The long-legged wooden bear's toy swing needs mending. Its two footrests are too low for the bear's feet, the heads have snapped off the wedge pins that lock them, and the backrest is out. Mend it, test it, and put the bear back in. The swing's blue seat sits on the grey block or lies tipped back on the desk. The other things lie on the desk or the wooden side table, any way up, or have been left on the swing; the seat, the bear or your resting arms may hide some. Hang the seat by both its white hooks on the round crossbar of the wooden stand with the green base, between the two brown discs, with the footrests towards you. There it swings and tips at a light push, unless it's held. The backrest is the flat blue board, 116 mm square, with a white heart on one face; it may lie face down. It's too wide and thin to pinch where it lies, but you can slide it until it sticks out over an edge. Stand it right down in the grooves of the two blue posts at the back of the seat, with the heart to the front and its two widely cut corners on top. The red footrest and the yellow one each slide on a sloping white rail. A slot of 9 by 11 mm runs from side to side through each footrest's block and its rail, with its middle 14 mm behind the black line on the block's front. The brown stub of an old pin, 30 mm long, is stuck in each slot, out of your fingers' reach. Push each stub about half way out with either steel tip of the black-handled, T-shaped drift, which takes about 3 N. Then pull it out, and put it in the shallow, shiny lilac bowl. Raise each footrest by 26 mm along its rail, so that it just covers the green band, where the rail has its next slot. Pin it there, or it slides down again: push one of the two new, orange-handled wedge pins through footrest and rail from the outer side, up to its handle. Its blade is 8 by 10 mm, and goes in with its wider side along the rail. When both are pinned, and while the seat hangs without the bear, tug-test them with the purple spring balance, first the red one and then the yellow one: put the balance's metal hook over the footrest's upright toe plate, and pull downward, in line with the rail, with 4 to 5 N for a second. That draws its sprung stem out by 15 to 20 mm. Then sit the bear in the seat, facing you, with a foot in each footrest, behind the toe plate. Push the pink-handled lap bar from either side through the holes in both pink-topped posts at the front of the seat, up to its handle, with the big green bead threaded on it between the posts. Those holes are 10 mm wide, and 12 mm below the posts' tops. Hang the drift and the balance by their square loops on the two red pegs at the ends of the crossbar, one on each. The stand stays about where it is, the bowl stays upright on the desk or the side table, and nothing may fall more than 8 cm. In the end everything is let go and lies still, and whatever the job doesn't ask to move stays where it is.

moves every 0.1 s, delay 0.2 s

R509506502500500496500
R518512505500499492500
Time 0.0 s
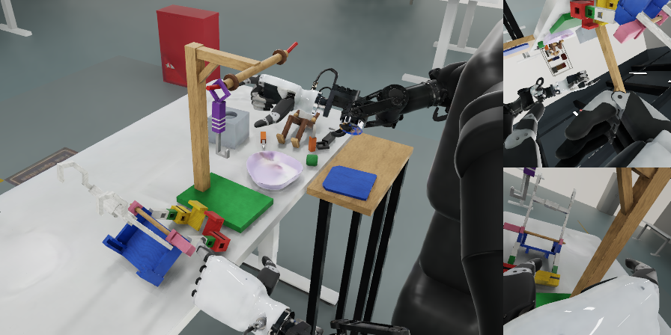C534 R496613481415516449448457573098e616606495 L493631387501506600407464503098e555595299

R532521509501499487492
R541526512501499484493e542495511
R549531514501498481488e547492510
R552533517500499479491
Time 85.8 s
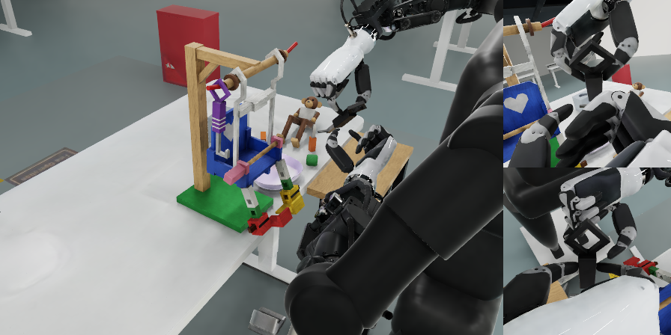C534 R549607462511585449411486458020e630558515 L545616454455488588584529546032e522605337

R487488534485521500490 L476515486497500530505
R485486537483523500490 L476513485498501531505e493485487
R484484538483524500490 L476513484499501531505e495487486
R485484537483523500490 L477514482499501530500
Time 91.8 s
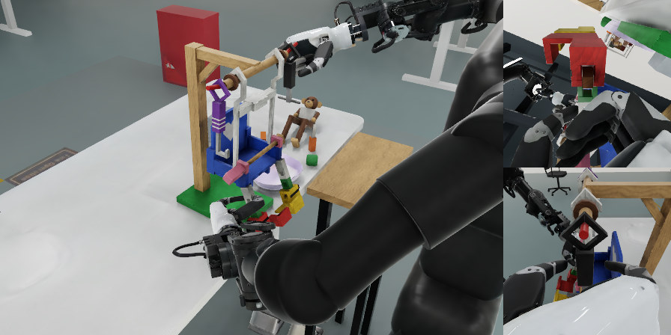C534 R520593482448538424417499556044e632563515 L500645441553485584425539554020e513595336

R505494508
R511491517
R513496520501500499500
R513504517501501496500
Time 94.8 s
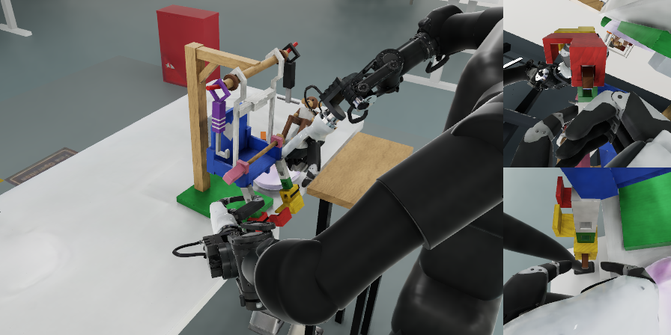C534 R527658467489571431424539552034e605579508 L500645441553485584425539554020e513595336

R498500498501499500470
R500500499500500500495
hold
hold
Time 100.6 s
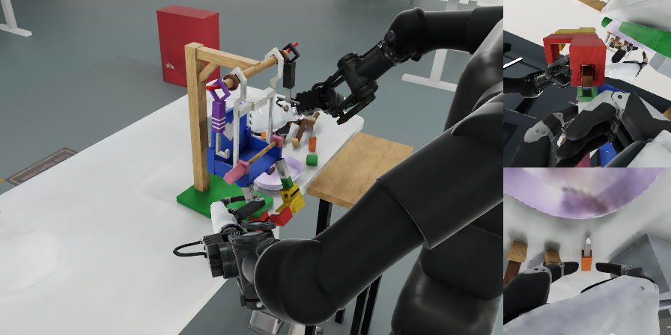C534 R510662533493581559400496494020e585577495 L500645441553486584425539554020e513595336

hold
R499509501
R499518504
R500522503
R500520502
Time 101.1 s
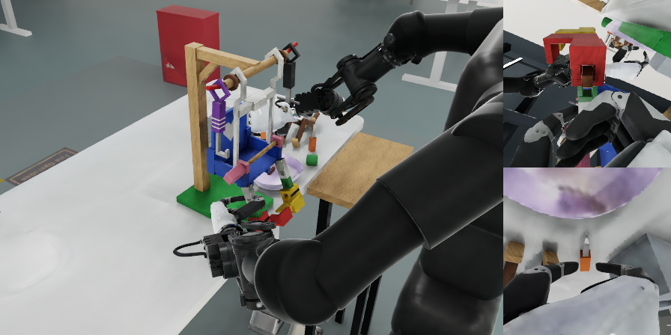C534 R510665534493580559400495494020e585580493 L500645441553486584425539554020e513595336

R500515501
R500511500
R499505499499500500476
R499502498499500501476
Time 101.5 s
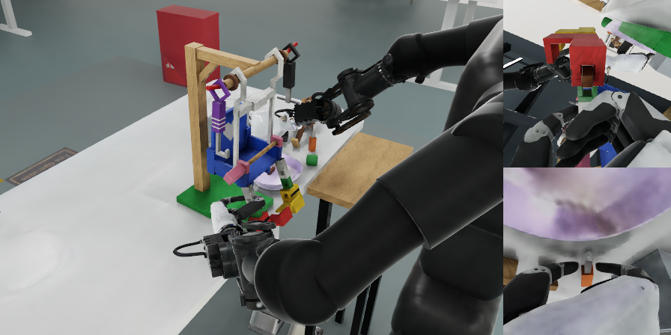C534 R510671536493580559400496494020e585588489 L500645441553486584425539554020e513595336

R499501498499500501493
hold
hold
hold
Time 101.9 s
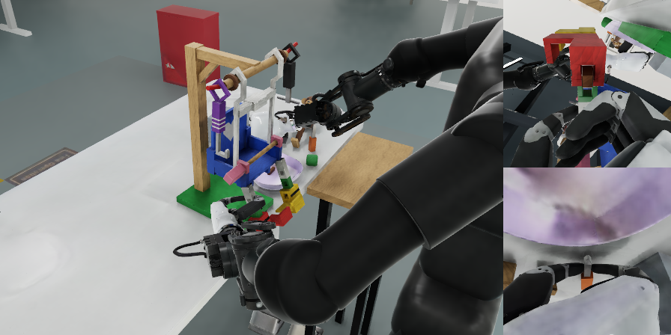C534 R510671535493580559400495494007e585589489 L500645441553486584425539554020e513595336

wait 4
R500491500
R500482500
R502469499500499500499
R503459498500498502499
R512453487497495503499
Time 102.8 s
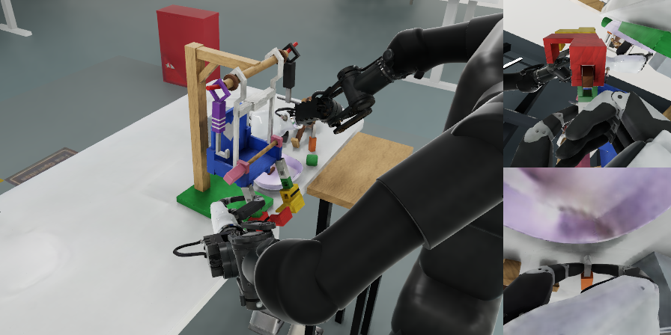C534 R511666533493582557400496493007e586580494 L500645441553486584425539554020e513595336

R520449479494493504499
R529451475491493505499
R535454475490495506499e544455526
R544467475490498504499e548467522
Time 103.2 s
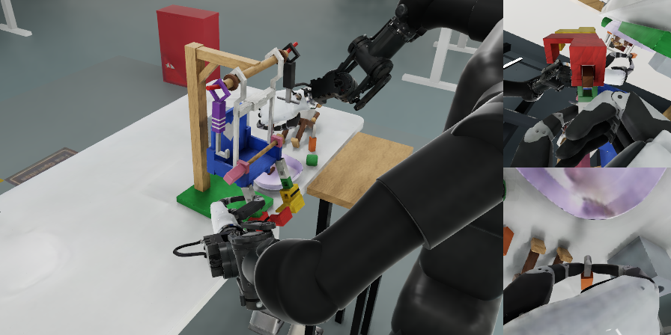C534 R518649523483586548402490484007e594561504 L500645441553486584425539554020e513595336

R548474475490501503499
R552490474490506501499
R554501476491510499499
R552518477490513496499
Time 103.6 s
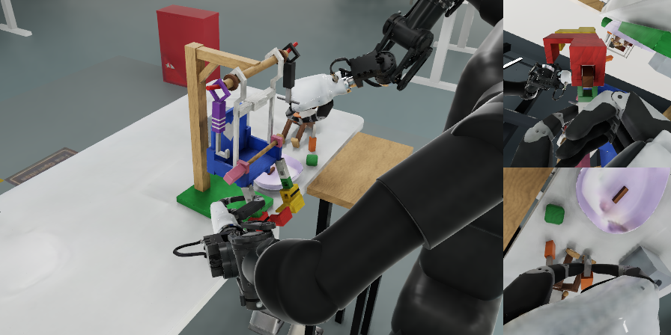C534 R537640511480592534402484487007e611552511 L500645441553486584425539554020e513595336

R549530480489515494499e575570513
R544539493485517494499e562560505
R543545501482517494499e541538498
R527538504489510496499
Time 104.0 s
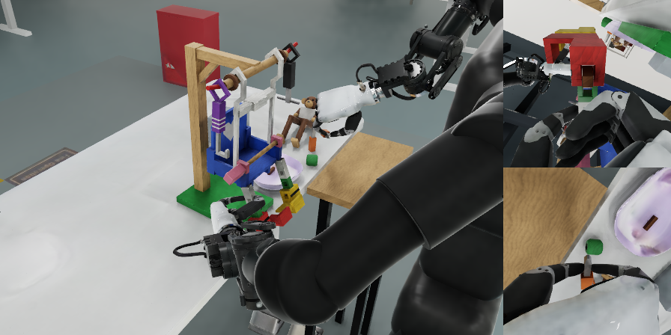C534 R553648502490597521401488504007e626562515 L500645441553486584425539554020e513595336

R509527504496504499499
R501519500
R501516499
R501512498e502514497
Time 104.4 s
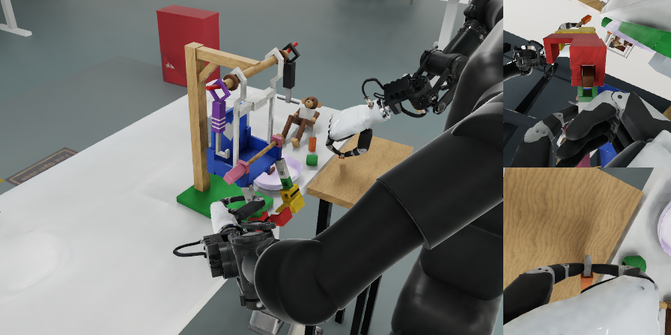C534 R560661502494599511401493515007e633572514 L500645441553486584425539554020e513595336

R501511498e504515497
R501511497
R503513496
R504513497
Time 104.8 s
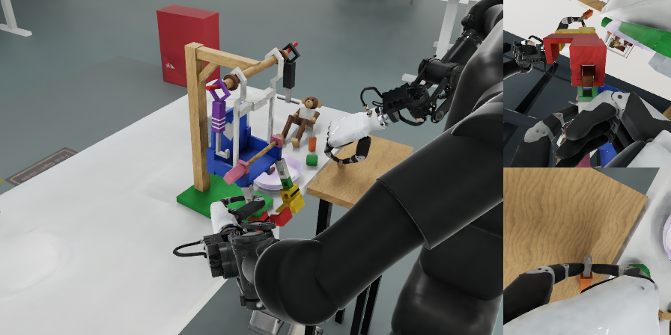C534 R558664501493599511401492514007e633577513 L500645441553486584425539554020e513595336

R504513498
R505512499e506513496
R505512500e508514495
R505509501
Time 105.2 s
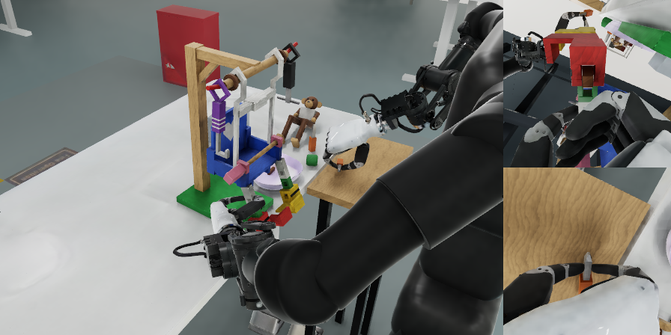C534 R558668499493599511401491514007e632580512 L500645441553486584425539554020e513595336

R505506502
R505503503
R504503503
R504502502
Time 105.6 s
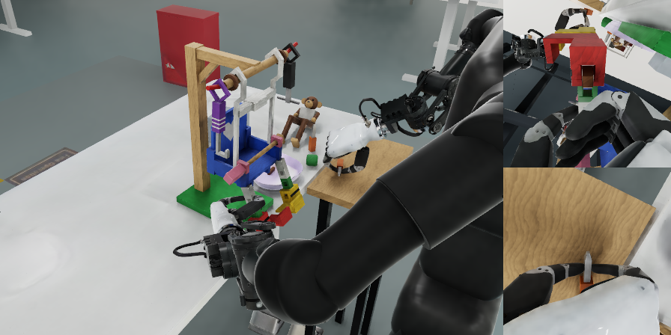C534 R558669499493599511401492514007e633583511 L500645441553486584425539554020e513595336

R503502502
R503502502
R503502502
R503501502501500499531
R502501501501500499531
R501500501500500500518
R498498500500500501506
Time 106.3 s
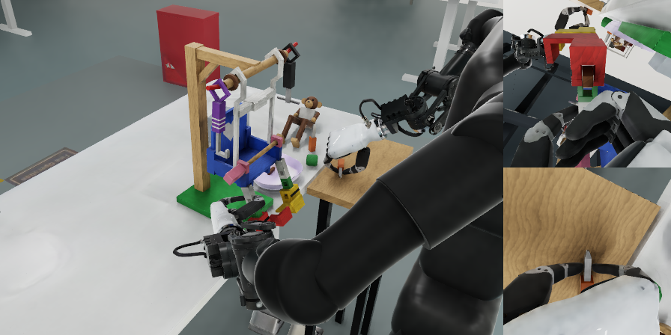C534 R560671499495599512401494515022e633583511 L500645441553486584425539554020e513595336

R498499500
R499499500
hold
R499496503495500501500
R500493506491500501500
R500493515486500501500
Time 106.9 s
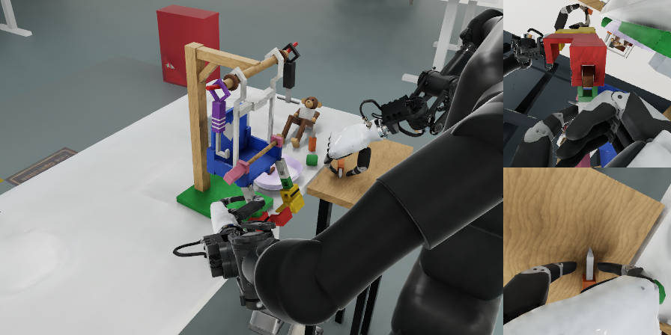C534 R560670498495600508401494514024e634581512 L500645441553486584425539554020e513595336

R500495517482500501500
R500496522480501502500
R500497521479500502500
R501498521481500501500
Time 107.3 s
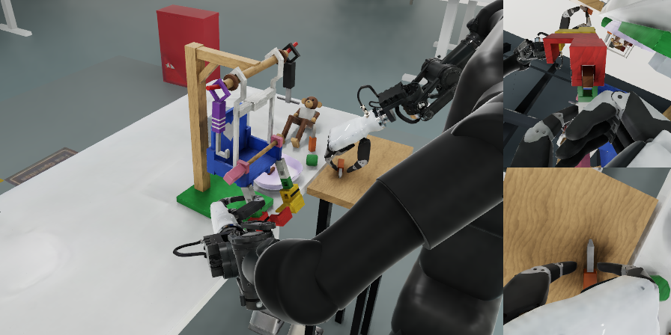C534 R560669502494598481401497515024e637578512 L500645441553486584425539554020e513595336

R501500519482501501500
R500501512486501501500
R501501509490500500500
R500500503494500500500
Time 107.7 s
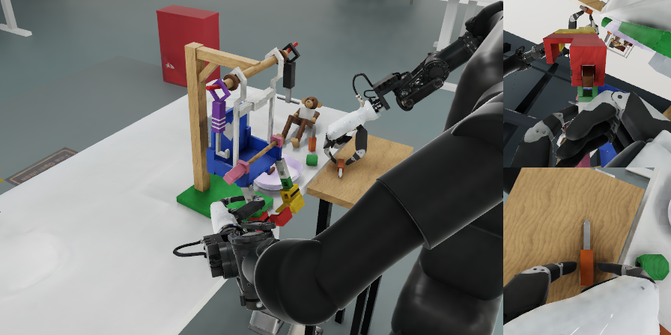C534 R561668510492590457401499516024e636579512 L500645441553486584425539554020e513595336

R499500502
hold
hold
hold
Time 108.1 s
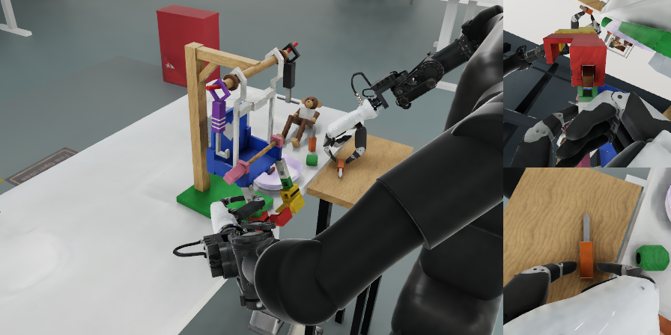C534 R561668510492587452401500516024e635581512 L500645441553486584425539554020e513595336

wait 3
R500502498
R500505496
R499505496
R500505496
R501503498501499500471
R501502499500499500471
R500501500500500500491
